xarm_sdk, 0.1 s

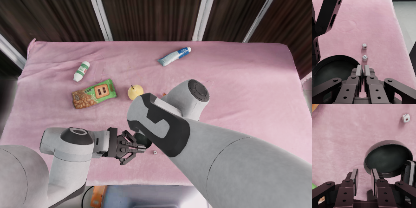R 438 12 127, -2 48 -88, -100 -3 1, 20. L 358 30 99, -1 -82 -57, -100 2 0, 4. Camera 232 -37 851, 38 0 -93, -3 -100 -1
right.set_servo_cartesian([438.0, 12.4, 127.4, 179.5, 28.6, -88.5])
right.set_gripper_position(198)
left.set_servo_cartesian([358.3, 29.8, 98.9, -179.8, -55.2, -91.2])
left.set_gripper_position(39)

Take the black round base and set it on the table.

right.set_servo_cartesian([440.8, 13.6, 128.3, 179.8, 27.8, -89.8])
right.set_gripper_position(197)
left.set_servo_cartesian([362.2, 25.2, 107.1, -179.9, -56.1, -89.5])
left.set_gripper_position(1)
